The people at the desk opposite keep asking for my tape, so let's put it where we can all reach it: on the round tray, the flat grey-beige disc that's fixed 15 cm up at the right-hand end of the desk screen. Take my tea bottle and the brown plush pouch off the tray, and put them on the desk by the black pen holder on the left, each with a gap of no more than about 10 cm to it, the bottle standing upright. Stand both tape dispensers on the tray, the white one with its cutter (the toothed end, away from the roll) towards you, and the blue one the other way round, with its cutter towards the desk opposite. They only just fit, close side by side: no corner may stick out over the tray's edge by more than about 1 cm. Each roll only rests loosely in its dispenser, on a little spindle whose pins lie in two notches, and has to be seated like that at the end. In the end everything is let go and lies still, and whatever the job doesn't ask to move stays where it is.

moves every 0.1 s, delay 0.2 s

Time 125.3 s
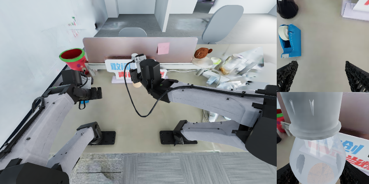C554 R487579351458525587590498544060 L420612323486582556598502521092

R462496504504497504490 L460498516509498501500
R461496503504497504490 L459499519509499502500
R459496502504496504490 L459498521509500503500
R459497502504496504490 L465496523508503503500
R459498503503496504490 L470493523508504504500
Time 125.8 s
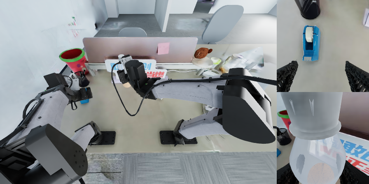C554 R469581351449524583585498552060 L403616324480581556594500534092

R458498502503495504490 L473489524509505504500
R457499502503494504490 L478483523510505505500
R457501502503494504490 L484481521509505505500
R456502503502494503490 L490481518508505505500
R457504506502494503490 L492482516507504505500
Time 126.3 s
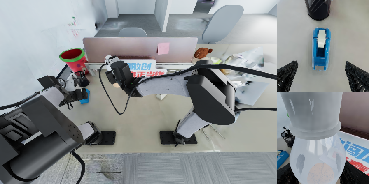C554 R453583353444523580581499558060 L396619325481581556594499534092

R457506509502494502490 L492484515507503504500
R459508511502494502490 L492484515507503504500
R462511515502496502490 L493486513506502503500
R464512518502496501490 L496491508503502502500
R466512521502497501490 L498496503
